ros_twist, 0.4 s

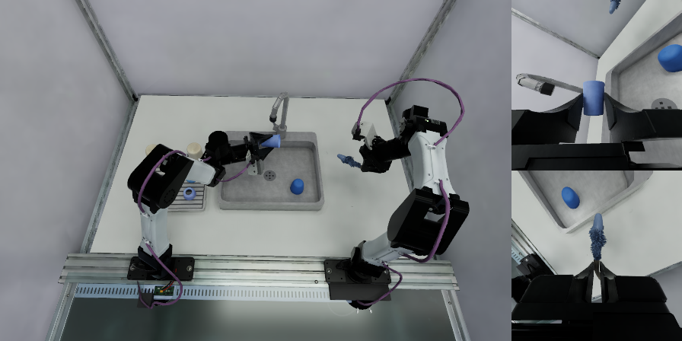R 288 -326 182, 27 49 -83, 87 -49 -1, 11. L 387 -32 165, 24 -97 0, -49 -13 -86, 42. Camera -169 15 931, 50 0 -86, 1 -100 1

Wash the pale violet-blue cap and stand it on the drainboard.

right_twist: {linear: {x: 0.006, y: -0.021, z: 0.000}, angular: {x: 0.01, y: -0.01, z: -0.05}}
right_gripper: {position: 0.000}
left_twist: {linear: {x: 0.058, y: -0.003, z: -0.010}, angular: {x: -0.07, y: 0.22, z: 0.06}}
left_gripper: {position: 0.000}
